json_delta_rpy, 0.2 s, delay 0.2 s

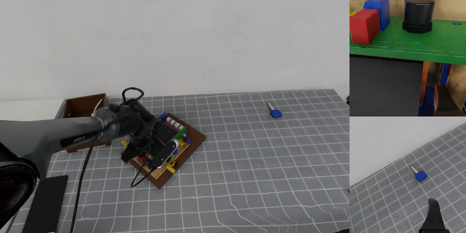R 274 -325 315, 81 -18 -56, -39 -87 -29, 40. L 332 149 79, 25 12 -96, -74 66 -11, 17. Camera 11 38 597, 66 2 -75, 0 -100 -3

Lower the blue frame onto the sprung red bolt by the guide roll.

{"right": {"grip": 0.41}, "left": {"position": {"x": 1.0, "y": -0.3, "z": -0.3}, "rotation": {"roll": 0.1, "pitch": -0.1, "yaw": 0.0}, "grip": 0.37}}
